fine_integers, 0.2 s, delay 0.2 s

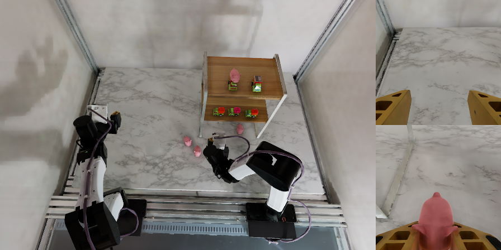R 312 -87 38, 90 1 -43, 2 -100 0, 21. L 336 369 212, 93 -2 -36, -2 -100 0, 49. Camera -127 47 978, 48 0 -88, 3 -100 2
31247,-8654,3850,-26533,-253,-16731,2130,33582,36865,21182,25764,-276,17691,4947

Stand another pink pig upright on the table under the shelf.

32643,-9440,3004,-26420,-133,-16982,1934,33593,36848,21183,25759,-285,17670,5036
